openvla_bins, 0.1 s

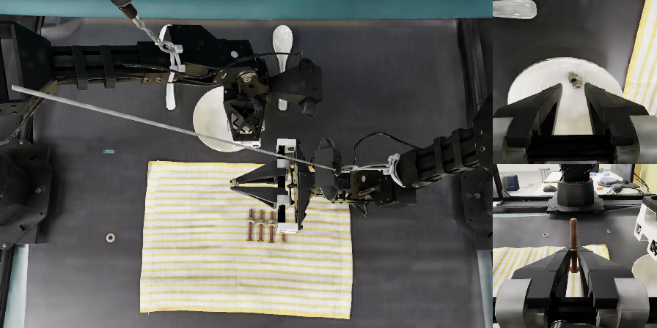R -10 35 718, -100 -1 1, 1 -96 28, 4. L -1 -80 802, 3 28 96, 3 96 -28, 22. Camera 797, -1 -27 -96

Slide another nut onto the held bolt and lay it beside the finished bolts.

128 128 128 128 128 128 0 127 129 130 128 127 128 91
